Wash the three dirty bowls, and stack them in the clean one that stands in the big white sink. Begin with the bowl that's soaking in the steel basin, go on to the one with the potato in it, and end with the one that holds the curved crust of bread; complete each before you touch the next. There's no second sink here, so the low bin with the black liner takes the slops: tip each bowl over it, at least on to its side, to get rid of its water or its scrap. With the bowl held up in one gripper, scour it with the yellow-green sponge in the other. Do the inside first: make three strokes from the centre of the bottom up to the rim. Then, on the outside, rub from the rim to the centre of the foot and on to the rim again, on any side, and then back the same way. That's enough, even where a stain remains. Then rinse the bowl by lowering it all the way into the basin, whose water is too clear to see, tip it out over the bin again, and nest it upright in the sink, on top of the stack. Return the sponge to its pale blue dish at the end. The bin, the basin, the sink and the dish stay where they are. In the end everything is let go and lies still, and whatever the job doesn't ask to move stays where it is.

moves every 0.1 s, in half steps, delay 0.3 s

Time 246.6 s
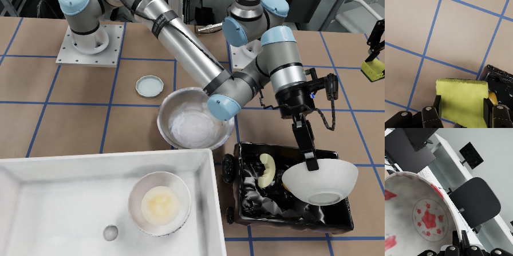C560 R571622293519526405446422468006 L619611356499600500536500407047

R506498510482492512494
R506498510484492510494
R506498508488494508494
R506498508488494508494
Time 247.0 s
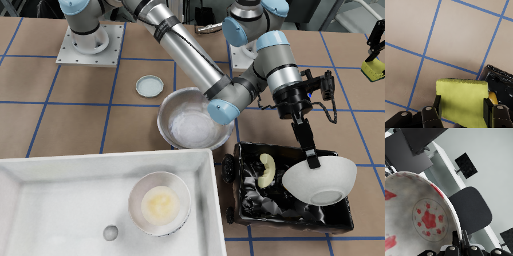C560 R572622294521519404452417473006 L619611356499600500536500407047

R506498508488494508494
R506500508486494508494
R506500508484494510494
R506500508484492510494
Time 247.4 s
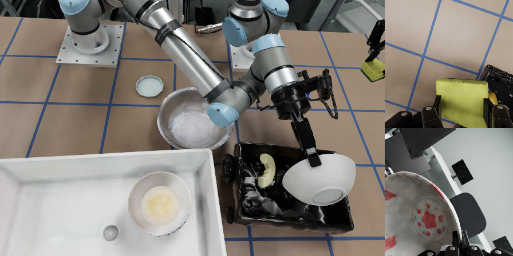C560 R573621294524514404456413477006 L619611356499600500536500407047

R506498508484492510494
R506498508486494508494
R502498506490496506494
R502500504494498504494
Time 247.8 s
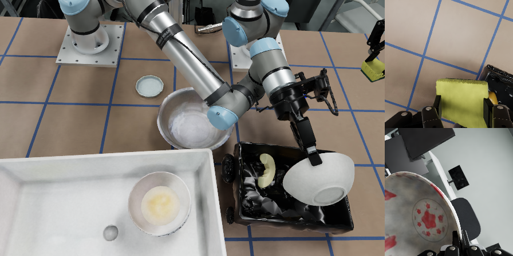C560 R573621295526509404460410481006 L619611356499600500536500407047

hold
hold
hold
hold
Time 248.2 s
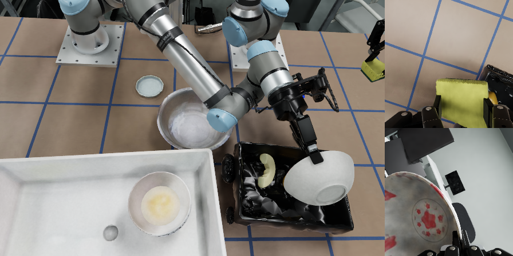C560 R574621296528505404463408484006 L619611356499600500536500407047

hold
R500500498
R500502492504498500494
R500504484510496500494
R498506474518494500494
R494508464526492500494
R490512458534490500494
